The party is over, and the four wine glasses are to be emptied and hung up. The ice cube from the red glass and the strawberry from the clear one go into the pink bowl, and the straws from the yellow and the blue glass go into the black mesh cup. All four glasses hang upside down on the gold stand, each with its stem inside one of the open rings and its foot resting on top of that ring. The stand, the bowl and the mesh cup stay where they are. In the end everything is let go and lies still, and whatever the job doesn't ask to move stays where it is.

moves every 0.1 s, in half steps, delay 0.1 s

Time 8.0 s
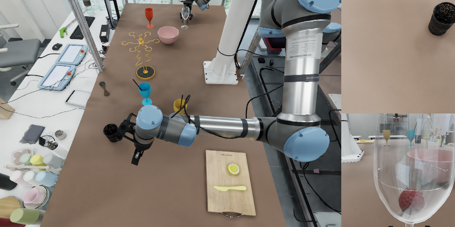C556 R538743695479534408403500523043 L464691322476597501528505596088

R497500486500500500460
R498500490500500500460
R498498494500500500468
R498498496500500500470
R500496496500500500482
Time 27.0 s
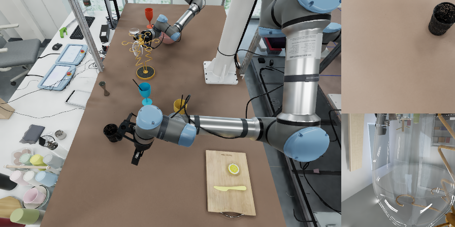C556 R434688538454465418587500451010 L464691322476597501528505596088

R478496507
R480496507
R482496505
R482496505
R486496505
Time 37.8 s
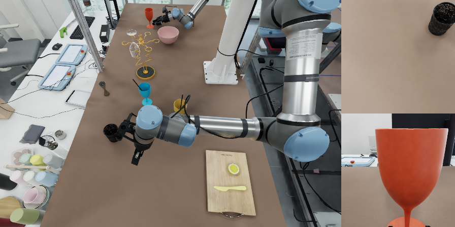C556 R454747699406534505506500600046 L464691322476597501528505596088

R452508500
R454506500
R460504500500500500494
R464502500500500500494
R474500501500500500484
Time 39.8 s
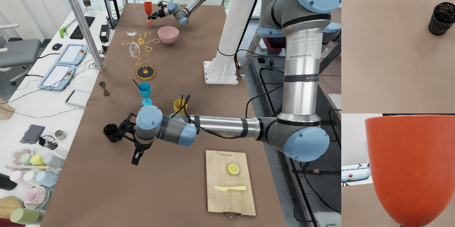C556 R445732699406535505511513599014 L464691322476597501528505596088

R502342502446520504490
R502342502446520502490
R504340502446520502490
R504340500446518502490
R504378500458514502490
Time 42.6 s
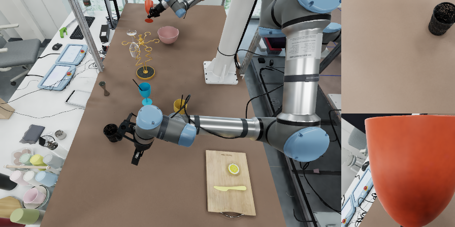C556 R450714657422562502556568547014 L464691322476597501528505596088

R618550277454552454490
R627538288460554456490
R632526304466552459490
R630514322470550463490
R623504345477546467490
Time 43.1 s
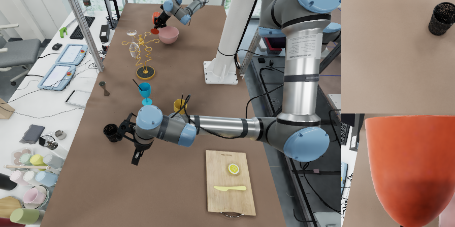C556 R467721624440580504579560513014 L464691322476597501528505596088

R610498369481540473490
R592496398487534479490
R569494427491524484490
R546496454496516490490
R527498473498510494490
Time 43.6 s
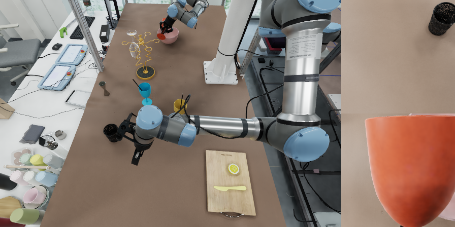C556 R482721606452587506587549491014 L464691322476597501528505596088

R515498485498506496490
R508500492
R504500496
R502500498
hold
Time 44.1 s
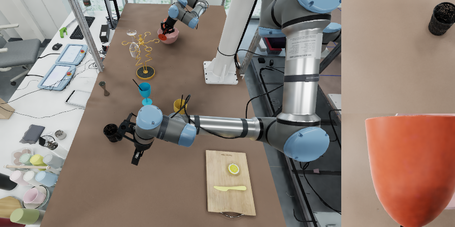C556 R485721603454588507587547488014 L464691322476597501528505596088

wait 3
R500512500492498502490
R500524500484498505490
R500536498476500509490
R500540498472500509490
R502540504464500512490
R502540510459500514490
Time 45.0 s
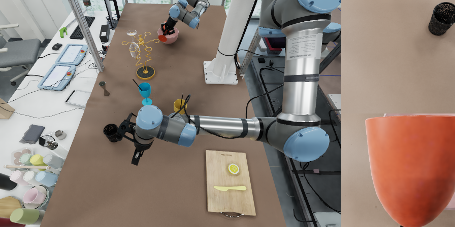C556 R485725603452588500586548484014 L464691322476597501528505596088

R505532512462500512490
R504516510457500514490
R502500506451500516490
R502492504445500518490
R502486504441500521490
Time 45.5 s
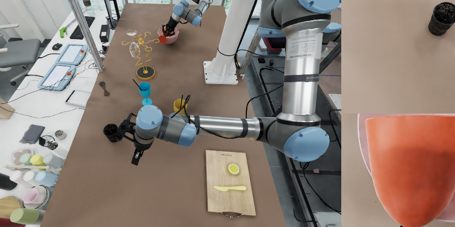C556 R485729604446582481583549473014 L464691322476597501528505596088

R505484514439500521490
R509484522437500521490
R511472532437500521490
R514458537435500521490
R516448543435500521490
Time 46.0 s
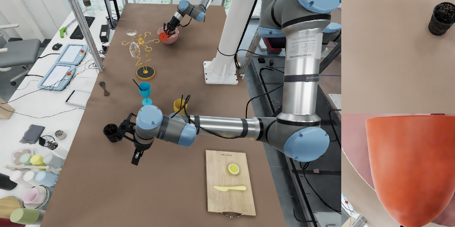C556 R486727607437564456577546457014 L464691322476597501528505596088

R516442547435500521490
R518440553435500521490
R520442557437500521490
R520448555443500518490
R518456551447500516490
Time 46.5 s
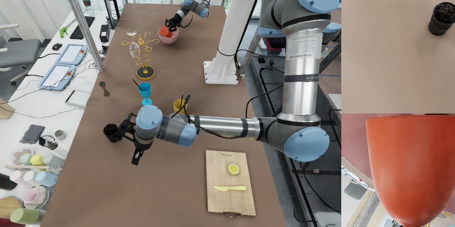C556 R488720614432542440573538444014 L464691322476597501528505596088

R516464549453500514490
R514474539464500512490
R509480530476500507490
R507486520486500505490
R505488512492500502490
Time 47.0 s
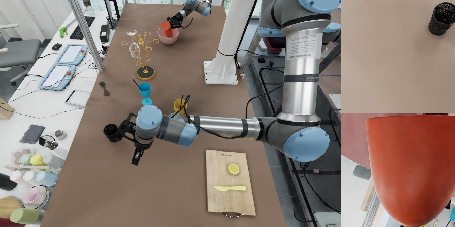C556 R490715620430523432571530436014 L464691322476597501528505596088

R502488506
R500454504
R500420502
R500386502
R500364502
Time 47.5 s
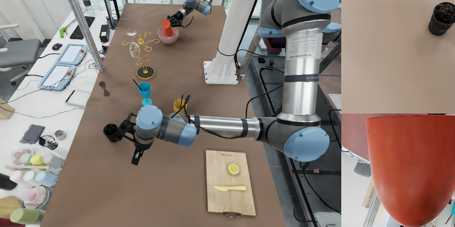C556 R490710621430521432571529436014 L464691322476597501528505596088

R500390502
R500422502
R500454502
R500474502
R500486502
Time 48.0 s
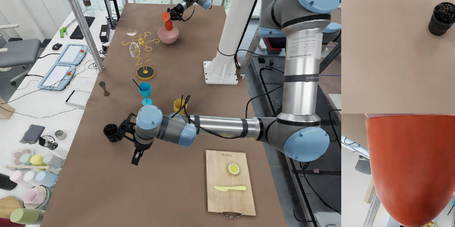C556 R490696621430521432571529436014 L464691322476597501528505596088

R500492502
R500494502
R500498500
hold
hold
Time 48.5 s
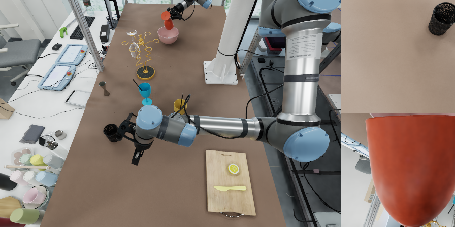C556 R490695621430520432571529436014 L464691322476597501528505596088

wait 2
R493502484498500502490
R478502445490500506490
R453502386481500515490
R432496317469502521490
R419488255457504528490
R435488293465504522490
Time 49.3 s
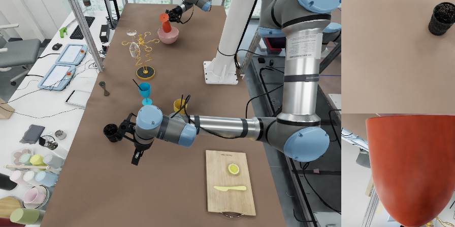C556 R486695610429512431569528433014 L464691322476597501528505596088

R440478264459508522490
R449468250455510520490
R463472299463508516490
R471464291460510512490
R480462311464510510490
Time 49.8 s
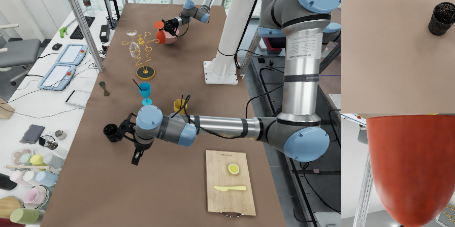C556 R477691575426489434564520426014 L464691322476597501528505596088

R487466340470508505490
R493474386478506505490
R497484428486504503490
R498492462494502500490
R499496480
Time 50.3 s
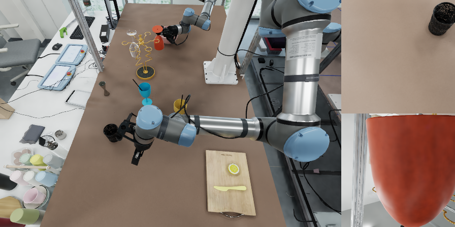C556 R475687554424477439560511421014 L464691322476597501528505596088

R500498490
R500500496
hold
hold
hold
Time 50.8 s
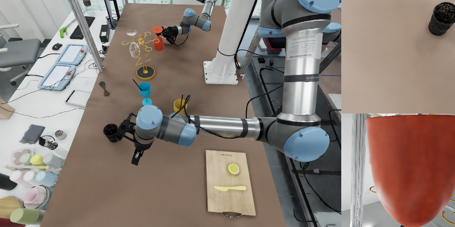C556 R474687552424477439560511421014 L464691322476597501528505596088

hold
R494500490
R487500481
R479502471502500500490
R473500467
R470500463504500500490
R470500461
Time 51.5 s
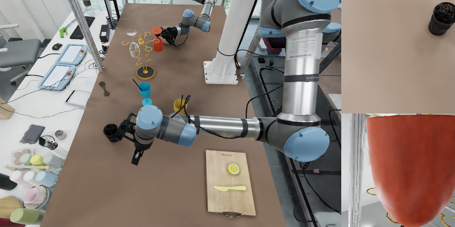C556 R473687549424478439560511421014 L464691322476597501528505596088

R470500461506500500490
R470500461
R468500461
R468500461504500498490
R470500461508500498490
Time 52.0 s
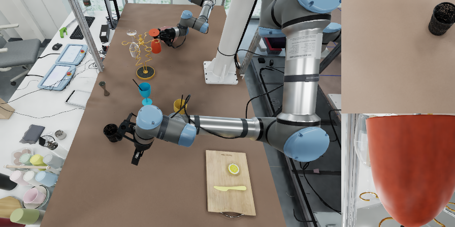C556 R468687543424480438560513421014 L464691322476597501528505596088

R472500461512502497490
R475500467514502497490
R475500471514502499490
R475500477510500500490
R473500483506500500490
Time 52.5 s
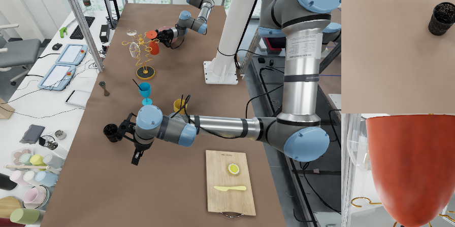C556 R465687538423484438560516422014 L464691322476597501528505596088

R474498489
R472498493
R474496499
R474496503498500500490
R478496509496500502490
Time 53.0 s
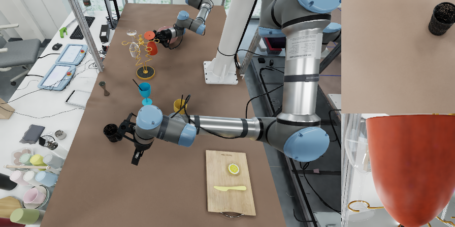C556 R461687536423485437560518422014 L464691322476597501528505596088

R481496513492500502490
R485496517488500503490
R487496519484500503490
R491498516486500503490
R493496516486500503490
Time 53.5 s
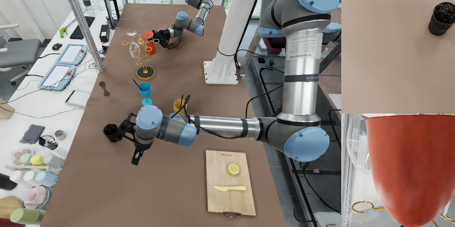C556 R459687537424482438560515422014 L464691322476597501528505596088

R495496516486500503490
R495496516486500503490
R495498516486502503490
R495498516486502503490
R495498516486502503490
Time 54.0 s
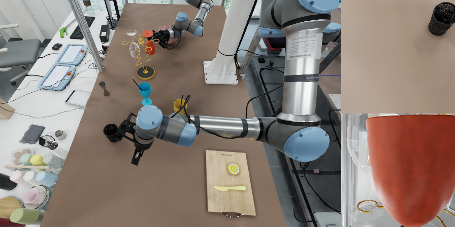C556 R458686539424477439560510421014 L464691322476597501528505596088

R497500514486500503490
R498500510490500500490
R498502510490500500490
R498502508492500500490
R498502510492500502490
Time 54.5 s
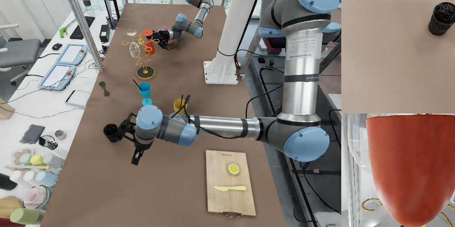C556 R457686541424472441560505420014 L464691322476597501528505596088

R498504510492500502490
R498504510492500502490
R500504508492500502490
R500504506494500500490
R500506504
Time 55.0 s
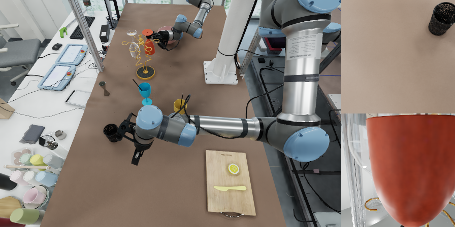C556 R457686542424469442560502420014 L464691322476597501528505596088

R500508502496500500490
R500508502
R500508502496500500490
R500506502
R500504502
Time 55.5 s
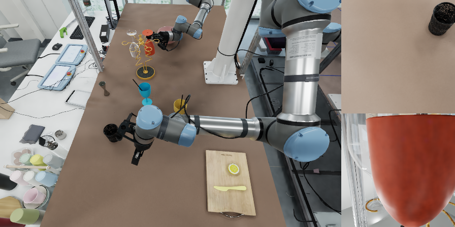C556 R457687542424468443560501420014 L464691322476597501528505596088

hold
hold
hold
hold
hold
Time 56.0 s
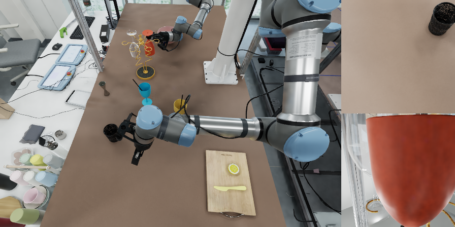C556 R457687542424467443560500420014 L464691322476597501528505596088

hold
hold
R500502498500500500514
R500502498500500500510
R500504498500500500532
R500504498500500500532
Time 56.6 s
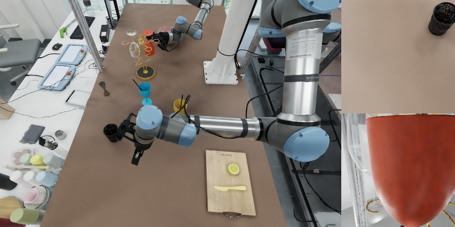C556 R457688543424467443560500420016 L464691322476597501528505596088

R500504498500500500528
R500502498500500500521
R500500500500500502510
hold
hold
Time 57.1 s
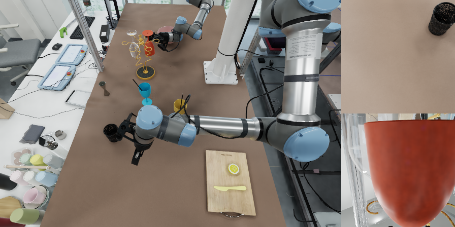C556 R457688543424467443560500420046 L464691322476597501528505596088

hold
R519504513
R568512545
R628516587
R676508625
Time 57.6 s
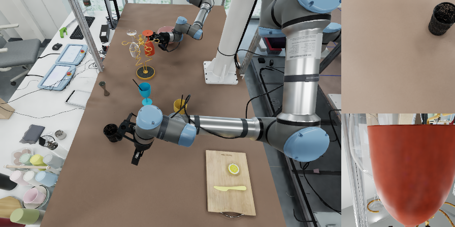C556 R460689544425467443560501420046 L464691322476597501528505596088

R692494640
R666484625
R618482591
R570484555
R537488528
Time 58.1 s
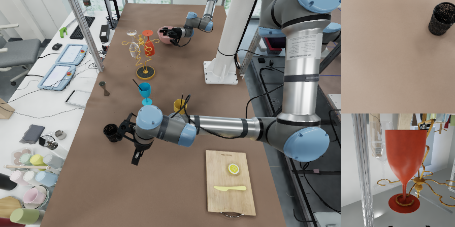C556 R485689563425467443560501420046 L464691322476597501528505596088

R519492513
R508496506
R504496504
hold
hold
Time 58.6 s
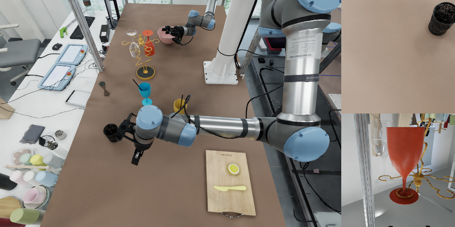C556 R487688565425467443560501420046 L464691322476597501528505596088

hold
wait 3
L503502514
L510506554498502496500
L523512611498504492500
L546518680495506488500
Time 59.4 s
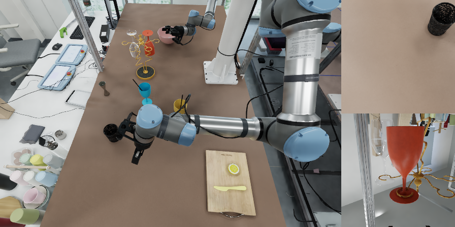C556 R488688565425467443560500420046 L464691324477597501528506596088

L574522741495508484500
L569518703497506486500
L598514736497506486500
L631506757497508484500
L611502707497506488500
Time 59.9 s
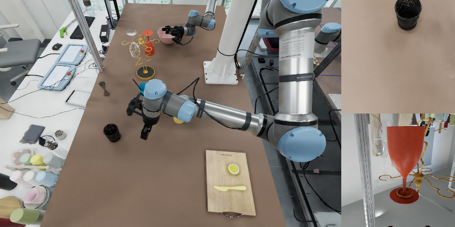C556 R487688565425467443560500420046 L473694354483599500532505595088

L644492726499508486500
L668480727499508486500
L640480678501506488500
L656470677501506488500
L657462659503506488500
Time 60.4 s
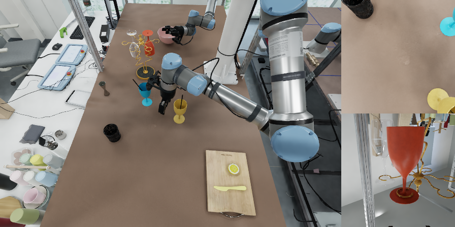C556 R487688565425467443560500420046 L496692390491600500536503593088

L652458644503506488500
L627462613502504490500
L589472574502502494500
L556482542
L529490521
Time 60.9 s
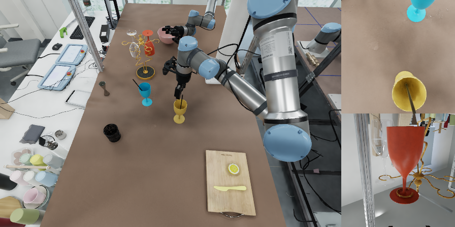C556 R487688565425467443560500420046 L514687407496600501538500593088

L514496509
L508498506
L504500502
hold
hold
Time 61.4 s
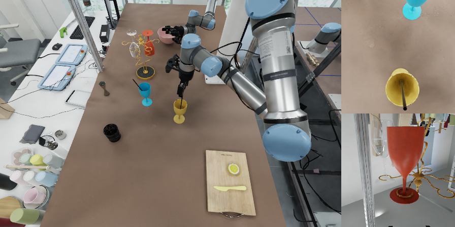C556 R487688565425467443560500420046 L517686409496600502538500593088

hold
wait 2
L498512500500502500460
L498524502500502500460
L496536502500500500460
L496544500
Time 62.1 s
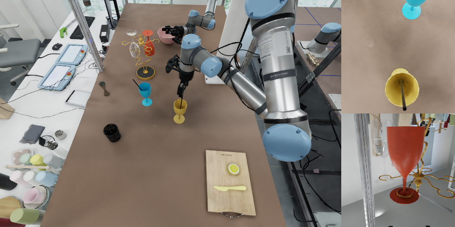C556 R487688565425467443560500420046 L517687409496600502538500592083

L496540500500500500461
L498542500500500500471
L498544500500500500486
L498546500500500500487
L498548500500500500490
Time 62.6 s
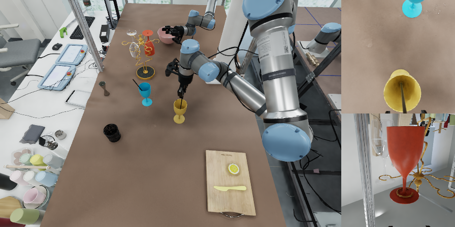C556 R487688565425467443560500420046 L516693409496600502538500592041

L498544500500500500489
L498540500500500500492
L500528500500500500466
L500516498500500500466
L500506498500500500470
